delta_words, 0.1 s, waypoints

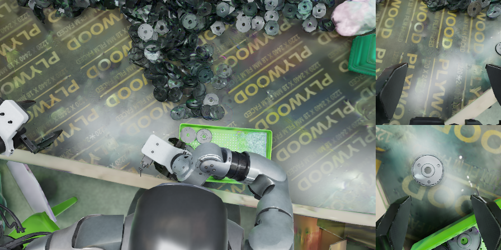R -47 828 15, -40 88 27, 55 0 84, 58. L -294 679 83, 51 70 49, 69 0 -72, 81. Camera 878, 2 99 10, 100 -2 0

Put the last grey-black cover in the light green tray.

R left 11 down 5 away 4 tipaway 0 open 1 L down 1 away 1 tipaway 0 open 1
